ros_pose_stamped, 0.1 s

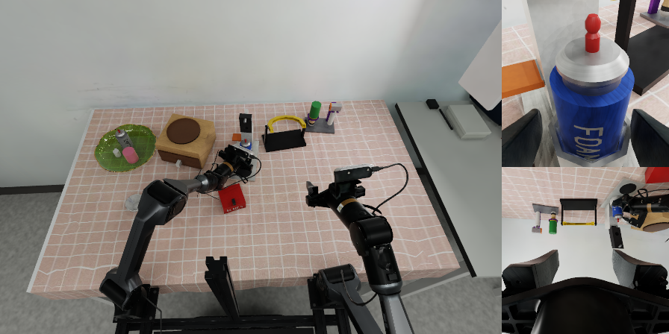R 205 -259 310, 82 12 -55, -15 99 0, 71. L 516 -59 45, 79 -50 -36, -54 -84 -1, 65. Camera -158 -44 950, 55 -3 -83, -6 -100 0
right_pose: {position: {x: 0.2049, y: -0.2593, z: 0.3105}, orientation: {x: -0.064, y: 0.879, z: 0.035, w: 0.472}}
right_gripper: {position: 0.0711}
left_pose: {position: {x: 0.5160, y: -0.0587, z: 0.0448}, orientation: {x: 0.790, y: -0.236, z: 0.544, w: 0.156}}
left_gripper: {position: 0.0654}

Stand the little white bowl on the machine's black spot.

right_pose: {position: {x: 0.2049, y: -0.2594, z: 0.3104}, orientation: {x: -0.065, y: 0.878, z: 0.034, w: 0.473}}
right_gripper: {position: 0.0725}
left_pose: {position: {x: 0.5020, y: -0.0499, z: 0.0601}, orientation: {x: 0.785, y: -0.232, z: 0.552, w: 0.162}}
left_gripper: {position: 0.0658}
